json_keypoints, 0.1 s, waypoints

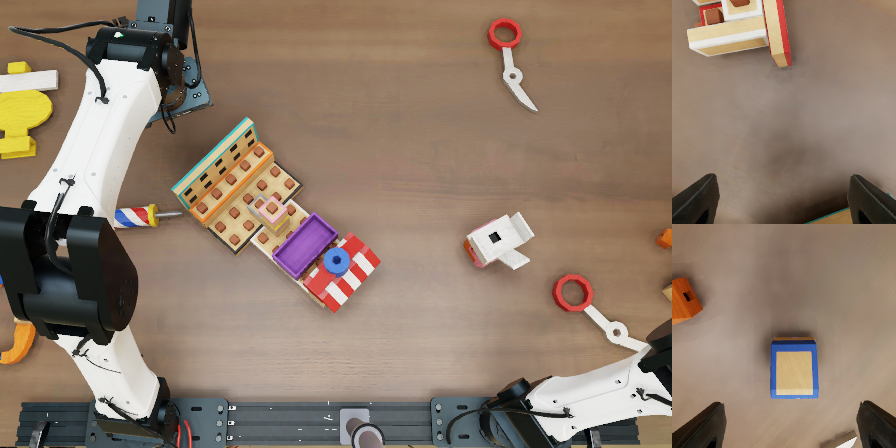R 195 -554 77, 2 -2 -100, -85 -53 -1, 67. L 451 236 143, 30 20 -93, 41 -91 -7, 64. Camera 32 -2 896, 29 -1 -96, 0 -100 1
{"right": {"points": [192.6, -551.7, 196.5, 232.0, -531.3, 76.9, 158.7, -577.2, 76.2]}, "left": {"points": [414.3, 211.8, 254.7, 467.7, 198.1, 140.2, 433.8, 274.4, 145.8]}}

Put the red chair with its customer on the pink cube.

{"right": {"points": [191.7, -552.7, 181.9, 229.4, -529.9, 62.2, 155.6, -575.9, 61.7]}, "left": {"points": [463.1, 253.9, 233.2, 532.7, 249.8, 126.8, 489.1, 322.3, 129.1]}}
